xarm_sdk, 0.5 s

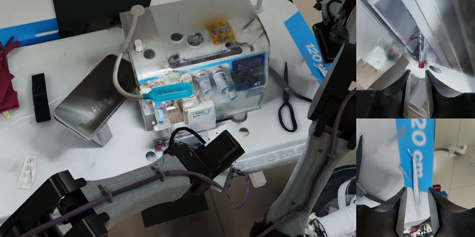R 394 -593 77, 37 -19 -91, -4 -98 19, 32. L 275 -128 38, 58 -5 -82, -68 52 -52, 22. Camera -28 -64 779, 45 -13 -88, -27 -96 0
right.set_servo_cartesian([394.0, -593.2, 76.9, 168.1, -21.7, 1.9])
right.set_gripper_position(316)
left.set_servo_cartesian([275.1, -128.5, 37.9, -147.7, 15.3, -117.5])
left.set_gripper_position(212)

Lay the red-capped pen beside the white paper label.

right.set_servo_cartesian([394.8, -591.0, 99.5, 166.3, -23.6, 2.5])
right.set_gripper_position(326)
left.set_servo_cartesian([276.6, -119.1, 36.3, -148.6, 18.9, -116.8])
left.set_gripper_position(201)
